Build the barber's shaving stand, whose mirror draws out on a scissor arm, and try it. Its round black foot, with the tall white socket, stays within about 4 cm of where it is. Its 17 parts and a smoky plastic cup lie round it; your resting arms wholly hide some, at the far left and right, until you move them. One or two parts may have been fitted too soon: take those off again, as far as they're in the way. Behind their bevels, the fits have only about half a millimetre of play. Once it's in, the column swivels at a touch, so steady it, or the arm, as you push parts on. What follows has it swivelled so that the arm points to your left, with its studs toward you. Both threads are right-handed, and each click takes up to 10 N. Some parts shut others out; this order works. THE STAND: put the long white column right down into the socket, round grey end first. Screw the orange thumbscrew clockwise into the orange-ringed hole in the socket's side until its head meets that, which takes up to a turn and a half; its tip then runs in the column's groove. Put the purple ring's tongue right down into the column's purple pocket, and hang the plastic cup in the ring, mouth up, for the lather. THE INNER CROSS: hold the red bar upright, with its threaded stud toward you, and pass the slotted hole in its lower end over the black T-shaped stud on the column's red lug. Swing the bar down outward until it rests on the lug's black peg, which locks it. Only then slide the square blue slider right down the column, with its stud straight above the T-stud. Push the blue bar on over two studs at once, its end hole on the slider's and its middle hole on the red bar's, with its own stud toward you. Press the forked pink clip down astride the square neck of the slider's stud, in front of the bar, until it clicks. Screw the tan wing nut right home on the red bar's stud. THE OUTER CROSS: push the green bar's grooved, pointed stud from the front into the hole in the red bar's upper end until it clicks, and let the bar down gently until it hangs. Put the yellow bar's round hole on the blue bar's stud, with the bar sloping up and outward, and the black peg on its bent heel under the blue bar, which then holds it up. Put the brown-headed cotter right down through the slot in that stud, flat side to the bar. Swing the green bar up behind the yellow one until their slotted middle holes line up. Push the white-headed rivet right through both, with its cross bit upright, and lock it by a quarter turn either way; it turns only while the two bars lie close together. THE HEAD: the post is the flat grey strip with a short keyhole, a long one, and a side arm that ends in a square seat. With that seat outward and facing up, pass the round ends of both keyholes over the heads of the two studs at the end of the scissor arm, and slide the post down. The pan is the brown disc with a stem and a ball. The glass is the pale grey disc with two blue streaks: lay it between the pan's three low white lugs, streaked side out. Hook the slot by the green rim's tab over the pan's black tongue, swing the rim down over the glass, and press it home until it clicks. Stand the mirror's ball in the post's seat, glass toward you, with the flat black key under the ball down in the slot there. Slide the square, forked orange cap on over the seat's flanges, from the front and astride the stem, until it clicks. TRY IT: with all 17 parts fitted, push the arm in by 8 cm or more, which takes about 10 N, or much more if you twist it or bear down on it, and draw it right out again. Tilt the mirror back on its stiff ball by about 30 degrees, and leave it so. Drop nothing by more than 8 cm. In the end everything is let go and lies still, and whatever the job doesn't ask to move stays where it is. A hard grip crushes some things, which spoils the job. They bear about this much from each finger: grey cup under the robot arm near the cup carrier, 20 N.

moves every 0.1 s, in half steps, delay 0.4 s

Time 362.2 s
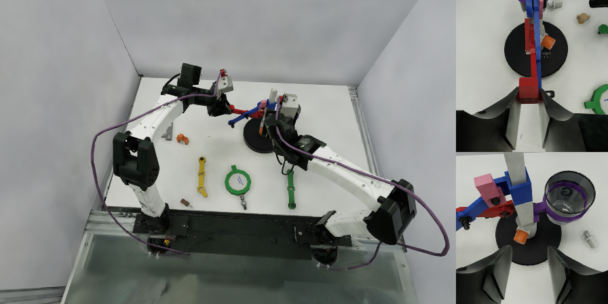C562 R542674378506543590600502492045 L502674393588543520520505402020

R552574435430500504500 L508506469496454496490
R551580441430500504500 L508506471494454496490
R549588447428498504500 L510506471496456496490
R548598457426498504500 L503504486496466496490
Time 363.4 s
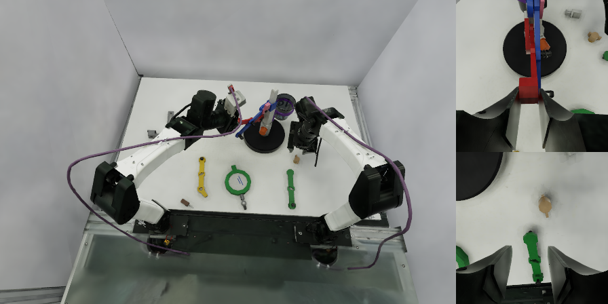C562 R567701365504596529599501484045 L508674380573544552556503417020

R513538489474496503500 L491504511502494502490
R511532487478498501500 L491502511
R511530487478498501500 L491502511
R509528485478498501500 L493502510
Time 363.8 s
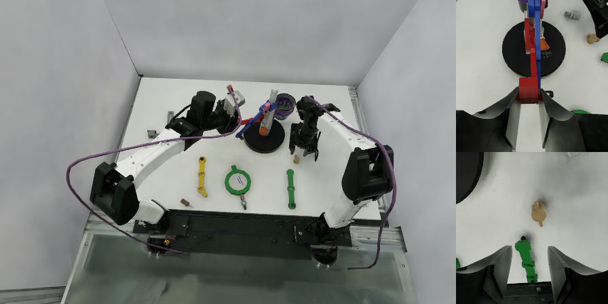C562 R570710367502599514599500485045 L508674379573543552558501418020

R509528487478498501500 L493502510
R511530485478500501500 L493502510
R511524481480500501500 L493502510
R509520479482500501500 L493502510
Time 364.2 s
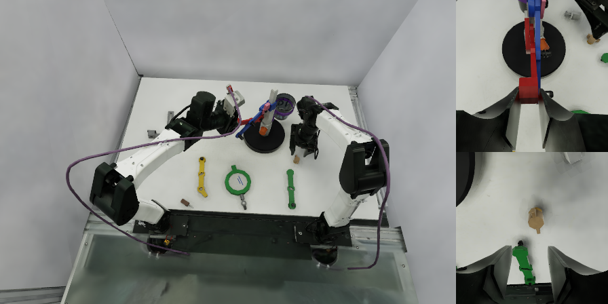C562 R571713369501600510599500486045 L507674379573543552558501418020

R507516478482500501500 L493502510
R505514478484498501500 L493502510
R505514478484500501500 L493502510
R505514478484500501500 L493502510
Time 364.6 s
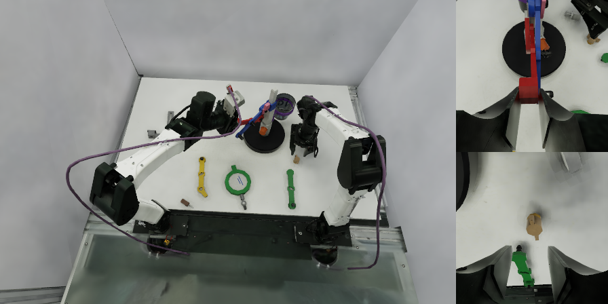C562 R572715370501600507599500486045 L507674379573543553558501419020

R503512480484500501500 L493502510
R503508484488500501500 L493502510
R501502490 L493502510
R500498496 L493502510
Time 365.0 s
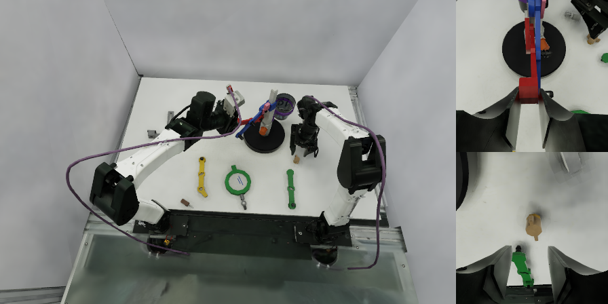C562 R572715369501600506599500486045 L507674379573543553558501419020

L493502510
L493502510
L493502510
L493502510
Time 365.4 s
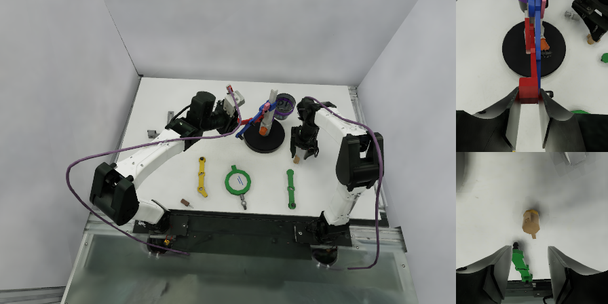C562 R573717367500600500599500486045 L507674379573543553558501419020

R500518502502494500500 L493502510
R500534504502490500500 L493502510
R500546502502488500500 L493502510
R500556498500490498500 L493502510
R500558492498492498500 L493502510
R498550494498494498500 L493502510
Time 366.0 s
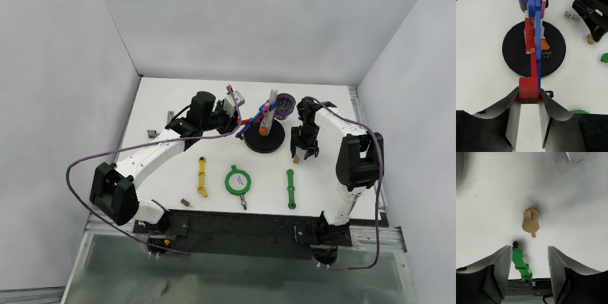C562 R573717367500600500599500487045 L507674379573543553558501419020

R498540496 L493502510
R498536496 L493502510
R498536492 L493502510
R499540490 L493502510
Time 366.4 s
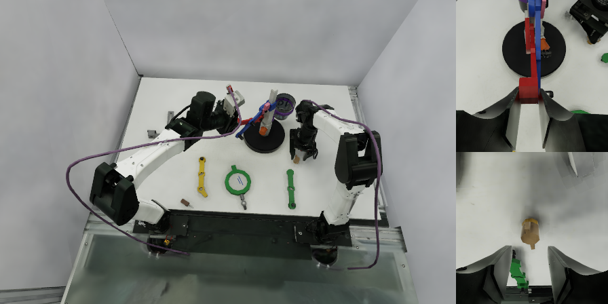C562 R573722368500600500600500490045 L507674379573543553558501419020

R499540488 L493502510
R499536488 L493502510
R499528488 L493502510
R499522488 L493502510
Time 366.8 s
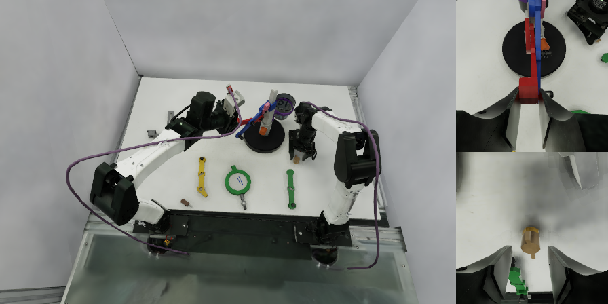C562 R573724369500600501600500491045 L507674379573543553558501419020

R499520488 L493502510
R499520486 L493502510
R499520486 L493502510
R499518488 L493502510
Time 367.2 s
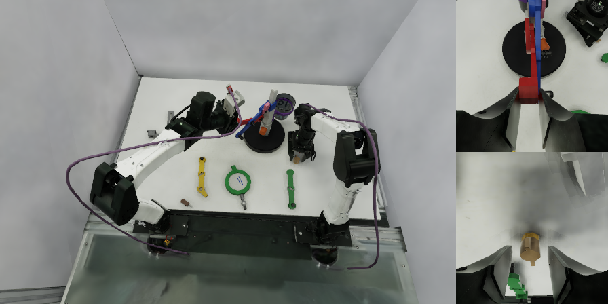C562 R573726369500600501600500491045 L507674379573543553558501419020

R498512494 L493502510
R498506500 L493502510
L493502510
L493502510
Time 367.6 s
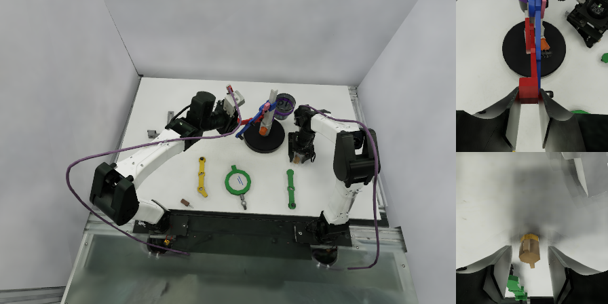C562 R573728367500600500600500491045 L507674379573543553558501419020

L493502510
R498500498500498500460 L493502510
R500500498500498500460 L493502510
R500500498500498500466 L493502510
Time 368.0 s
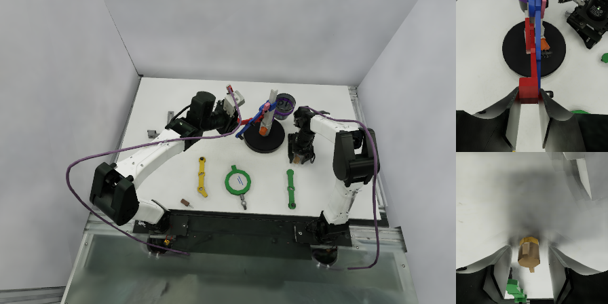C562 R573729367500600500600500491045 L507674379573543553558501419020

R502498498500500500478 L493502510
R502498498500500500478 L493502510
R502498498500500500478 L492502508
L494502508
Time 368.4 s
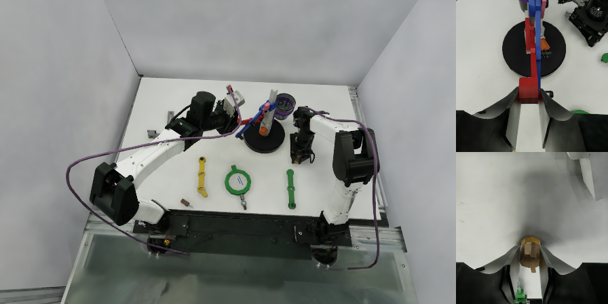C562 R573729367500600500600500492023 L507674379573543553558501419020

L493502510
L492502508
L494502508
L494502508
L494502508
L494502508
L494502508
R500480498 L494502508
R500462498 L494502508
R500432496502498498490 L494502508
R498404496506496498490 L494502508
R487374487520486491490 L494502508
R479360477529476486490 L494502508
R474374469535468480490 L494502508
R478400467533468476490 L494502508
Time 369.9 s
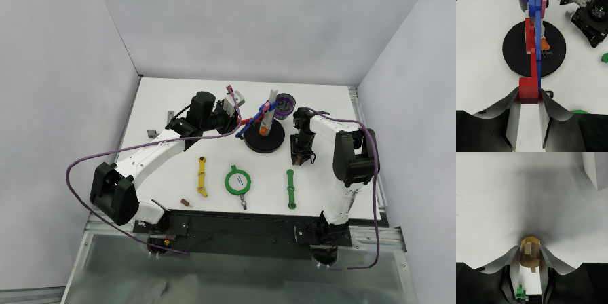C562 R573728365501600497600499493023 L507674379573543553558501419020

R487434475528468470490 L494502508
R491456482526470468490 L494502508
R492460496530468468490 L494502508
R490456505536468470490 L494502508
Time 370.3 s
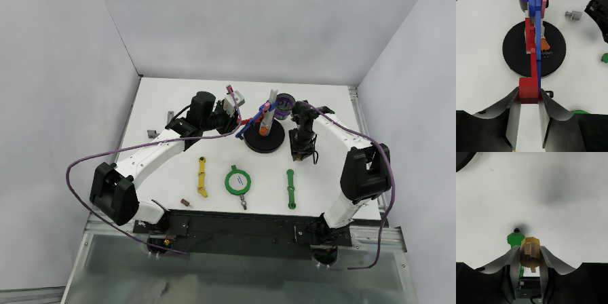C562 R568710362504599511600495505023 L507674379573543553558501419020

R487452517542468472490 L494502508
R483450525544468471490 L494502508
R482452529547468473490 L494502508
R480454531547468473490 L494502508
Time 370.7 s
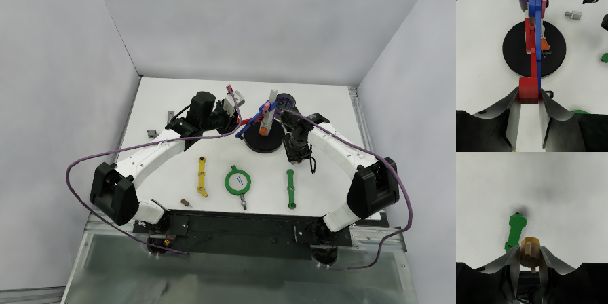C562 R565705356513597522595481523023 L507674379573543553558501419020

R480454533547468473490 L494502508
R478450535549468475490 L494502508
R476450539549468477490 L494502508
R474450539549468477490 L494502508
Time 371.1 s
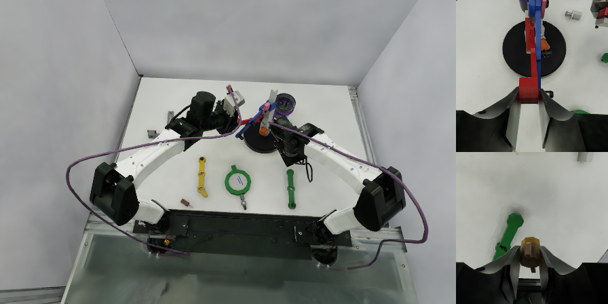C562 R562701354519590539586465538023 L507674379573543553558501419020

R472448540549468479490 L494502508
R470446540551468479490 L494500508
R468446540551468479490 L494500508
R466442540551468481490 L494500508
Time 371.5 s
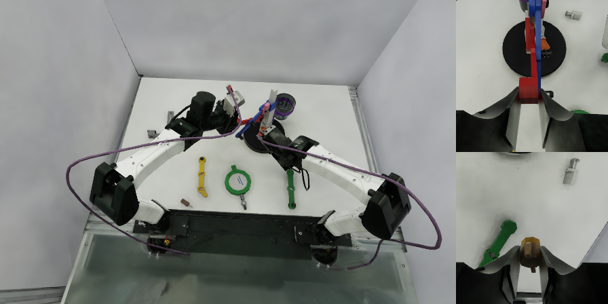C562 R559699355520581556571449548023 L507674379573543553558501419020

R464440542551468481490 L496502506
R462438540551468483490 L498500506
R460438540551468485490 L498500504
R458436538551466485490 L498500504
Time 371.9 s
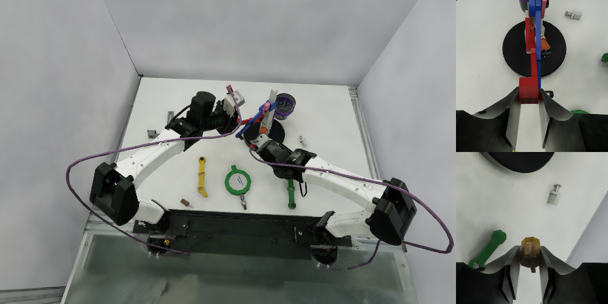C562 R556697356516569571553434553023 L507674379573543553558501419020

R458434538551466487490 L498500504
R456432537551468489490 L498502504
R456428535552468491490 L498500504
R454426533550468491490
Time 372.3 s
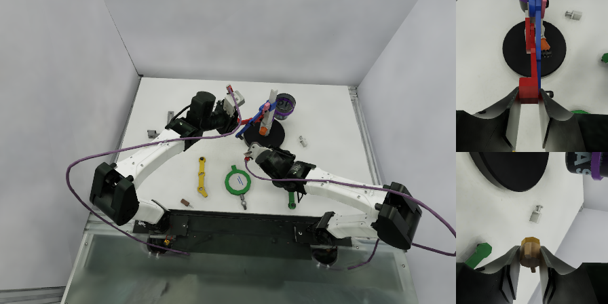C562 R552696359507556583533420551023 L507674379573543553558501419020

R454426531550466493490
R450424529548464493490
R448426529548462495490
R445426527548460495490
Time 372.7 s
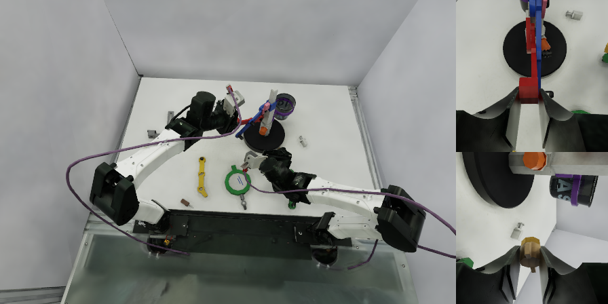C562 R549695362496542591512410542023 L507674380573543553559501419020

R445430527548458495490
R448434529546458491490
R450434529546458491490
R447430527548456493490
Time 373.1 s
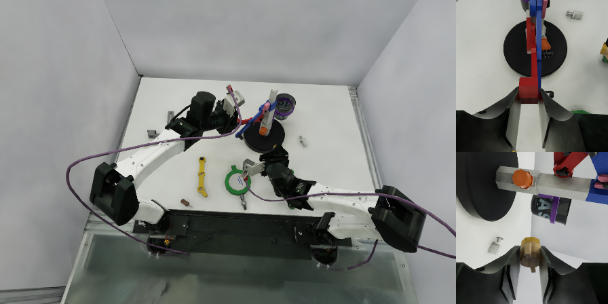C562 R545693364483529594495404529023 L507674380573543553559501419020

R447430523548456493490
R447432521548454493490
R449430519546456493490
R451430519544458496490
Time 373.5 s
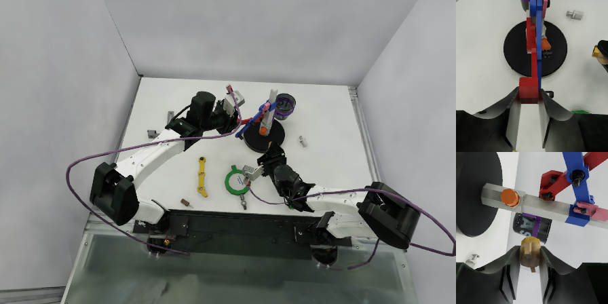C562 R540692367468520593480403513023 L507674380573543553559501419020

R451434521540464500490
R451438523534470502490
R459440520528478506490
R463432522525486513490
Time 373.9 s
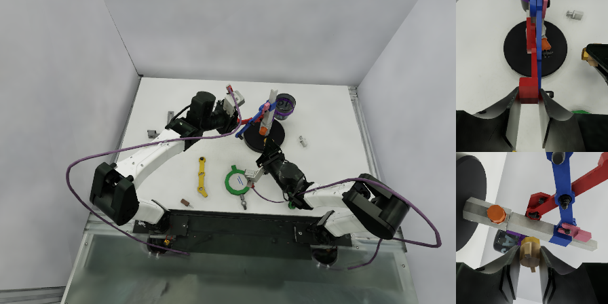C562 R536691370452512587469405496023 L507674380573543553559501419020

R465422526525490517490
R470424532521494519490
R472430532519496519490
R476434531517498517490
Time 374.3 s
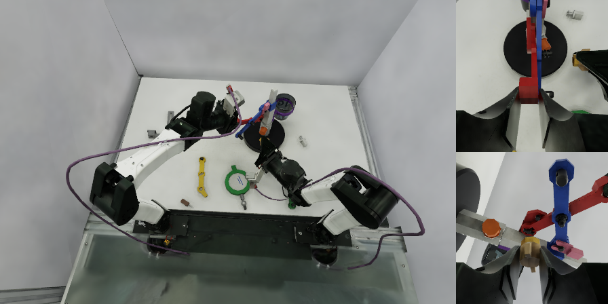C562 R532692372442512581463408486023 L507674380573543553559501419020

R476436531517498517490
R480436529517498517490
R483440525517498517490
R487440521517500517490
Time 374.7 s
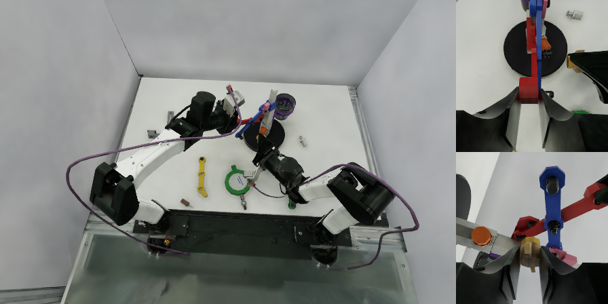C562 R529691374440509579464408483023 L507674380573543553559501419020

R489438519517500517490
R489436519517500517490
R489436519517500517490
R491442517515500517490
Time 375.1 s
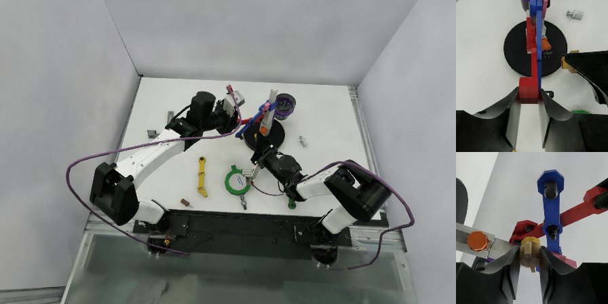C562 R527690376439509579464408483023 L507674380573543553559501419020

R496460508511500511490
R500482502504498506490
R500494500
hold
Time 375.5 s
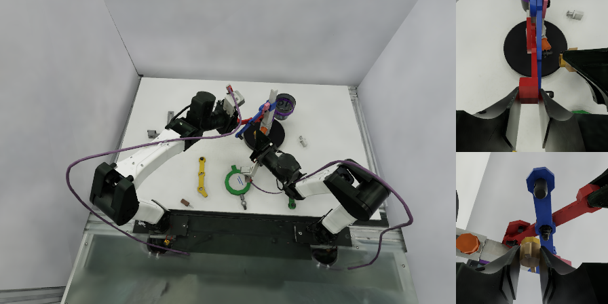C562 R526686377439504579467408479023 L507674380573543553559501419020

hold
hold
hold
hold
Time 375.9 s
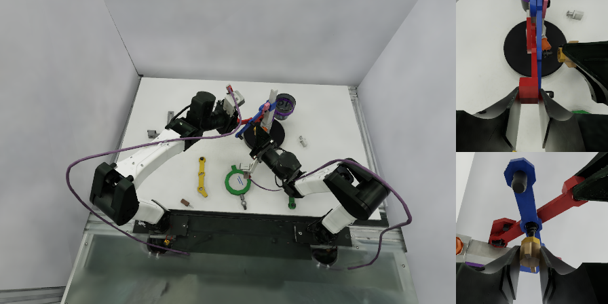C562 R526683378439499579470408475023 L507674380573543553559501419020

R498498504
R495498510500502502490
R495498512
R497504510
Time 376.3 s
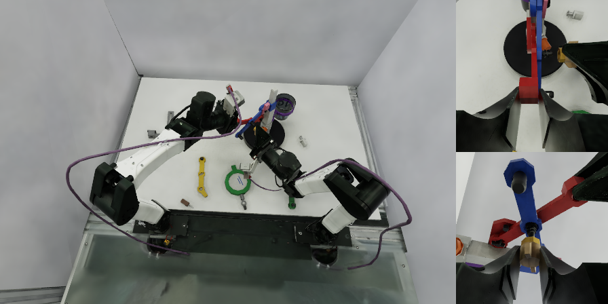C562 R526683378438499579470408476023 L507674380573543553559501419020

R500512506
R502514504
R502512504
R502512504
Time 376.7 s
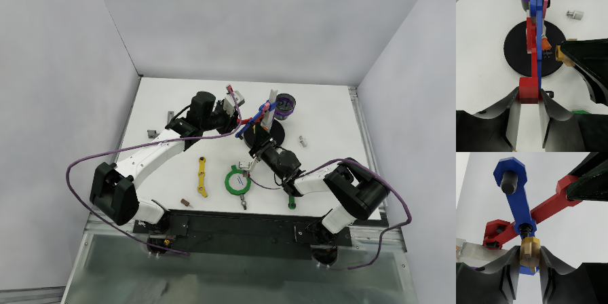C562 R525681379438497579472407474023 L507674380573543553559501419020

R502512504
R502508502
hold
hold
hold
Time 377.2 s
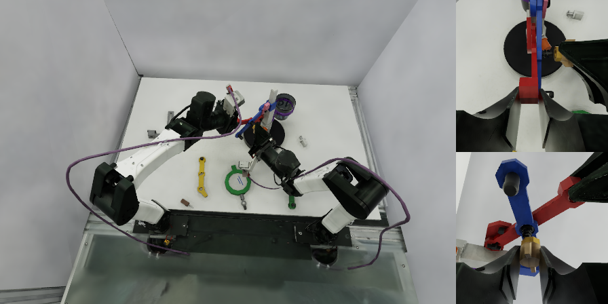C562 R525682379438498579472407475023 L507674380573543553559501419020

hold
R500498502
R498496506
R496496508
R493496512
R495498510
R494500506
hold
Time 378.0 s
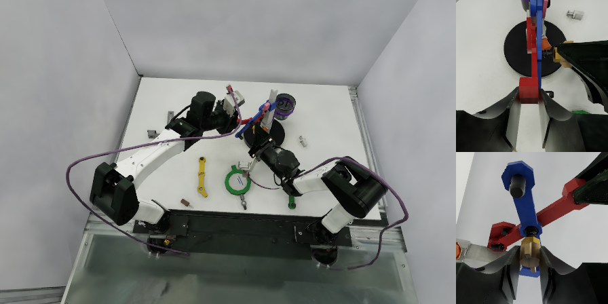C562 R525683380439499579471407476023 L507674380573543553559501419020

hold
hold
R498500502490502509490
R498502502483506519490
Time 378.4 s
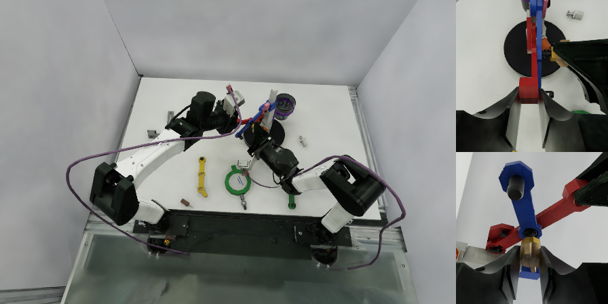C562 R524682381439498579471407476023 L507674380572543553559501419020

R498502502457504552490
R500502502434500582490
R502500504416498605490
R504500500406496617490
R502500498403496626490
R502502498401496628490
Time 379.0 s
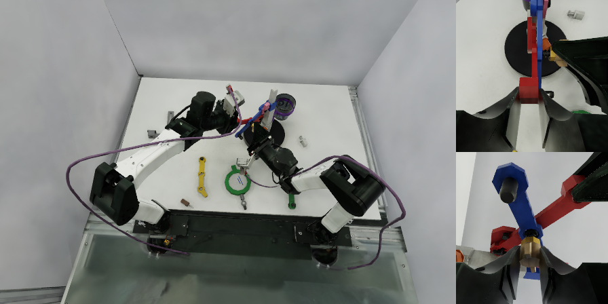C562 R524683382440498580483403485023 L507674380572544554559502419020

R502500498401494630490
R502500498401494630490
R502502498399494632490
R502502498399494630490
